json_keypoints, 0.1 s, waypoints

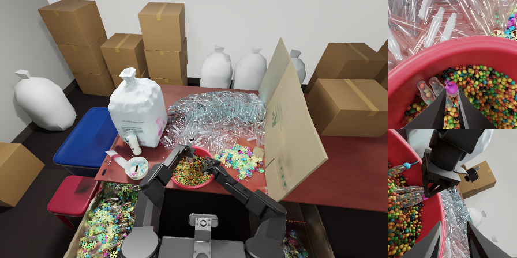R 574 -18 196, 79 60 -9, 35 -33 88, 31. L 673 80 117, 43 -34 -84, -43 -89 14, 15. Camera -87 17 1206, 67 4 -74, 6 -100 0
{"right": {"points": [478.9, -90.3, 207.7, 565.3, -10.1, 173.8, 583.3, -26.8, 218.8]}, "left": {"points": [621.1, 120.3, 217.3, 665.2, 64.4, 119.2, 680.1, 95.5, 114.3]}}

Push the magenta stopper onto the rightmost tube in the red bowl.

{"right": {"points": [478.0, -90.4, 208.3, 564.4, -10.0, 174.4, 582.4, -26.9, 219.8]}, "left": {"points": [623.0, 122.2, 224.4, 668.8, 66.2, 127.0, 684.3, 98.2, 122.5]}}
